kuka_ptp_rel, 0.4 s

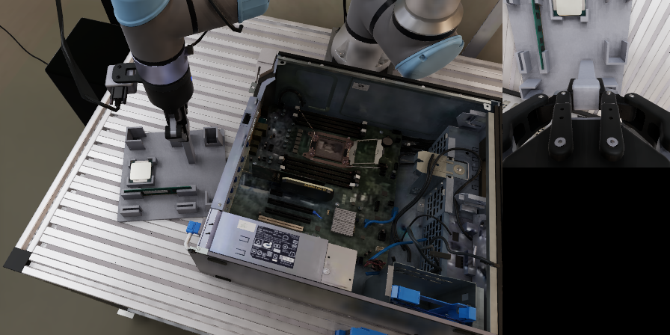R joints 35 -83 116 -123 -90 -163, 389 -319 122, 0 0 -100, -95 -31 0, 28. Camera 727 -98 715, -44 -11 -89, -25 97 0

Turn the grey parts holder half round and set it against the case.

PTP_REL {A1 -1.36, A2 1.17, A3 -4.45, A4 3.58, A5 -0.01, A6 -10.16}
GRIP(0.0)
